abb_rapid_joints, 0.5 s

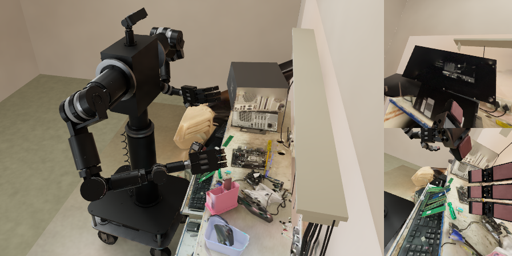R joints 122 -64 -130 -85 12 2 75, 477 -126 213, 6 93 37, 72 22 -66, 45, tips -24 92 161, -29 136 164, -34 159 141, -32 178 114. L joints 91 39 157 108 120 -58 127, 290 466 204, 80 -3 -60, -60 0 -80, 122, tips -34 -91 164, 70 -223 214, 64 -250 188, 62 -267 155. Camera 864 -1477 1323, -28 78 -56, 94 34 0
T_ROB_R: MoveAbsJ [121.7,-63.9,-129.7,-85.3,12.2,1.9,75.4], vmax, fine, tool0;
T_ROB_R: g_MoveTo 45.2;
T_ROB_R: Set_thumb [-23.6,92.1,160.7];
T_ROB_R: Set_index [-29.4,136.3,163.9];
T_ROB_R: Set_middle [-33.9,159.2,141.3];
T_ROB_R: Set_ring [-31.9,177.9,114.4];
T_ROB_L: MoveAbsJ [91.1,39.2,157.3,107.5,120.0,-57.5,127.0], vmax, fine, tool0;
T_ROB_L: g_MoveTo 122.0;
T_ROB_L: Set_thumb [-34.1,-91.1,163.9];
T_ROB_L: Set_index [69.5,-223.2,214.2];
T_ROB_L: Set_middle [64.1,-249.6,188.4];
T_ROB_L: Set_ring [62.0,-267.3,155.3];

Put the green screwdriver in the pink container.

T_ROB_R: MoveAbsJ [133.0,-65.0,-142.2,-80.4,-2.8,-6.8,64.5], vmax, fine, tool0;
T_ROB_R: g_MoveTo 44.9;
T_ROB_R: Set_thumb [-23.6,92.2,160.6];
T_ROB_R: Set_index [-28.9,137.0,164.6];
T_ROB_R: Set_middle [-33.9,159.0,141.1];
T_ROB_R: Set_ring [-31.8,177.9,114.4];
T_ROB_L: Set_thumb [-34.2,-91.2,163.8];
T_ROB_L: Set_index [68.7,-223.0,214.2];
T_ROB_L: Set_middle [63.9,-249.5,188.3];
T_ROB_L: Set_ring [61.9,-267.3,155.3];
